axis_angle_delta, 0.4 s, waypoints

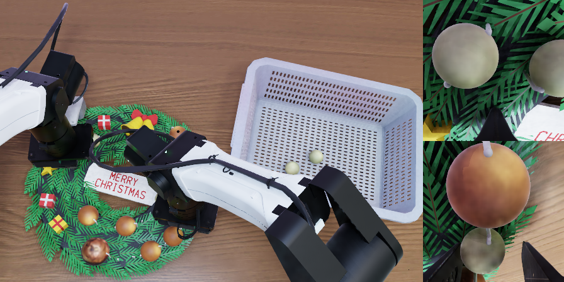R 199 -64 39, -6 -13 -99, -24 -96 14, 42. L 310 150 29, -5 -10 -99, 3 -99 10, 0. Camera 4 -7 833, 40 -11 -91, -3 -99 11

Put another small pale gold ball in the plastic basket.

right position: 0.7 0.4 -1.0; rotation: 0.72 -0.67 0.15 1.9; gripper: 3.2
left position: -0.1 0.3 -1.3; rotation: 0.37 -0.93 -0.03 0.4
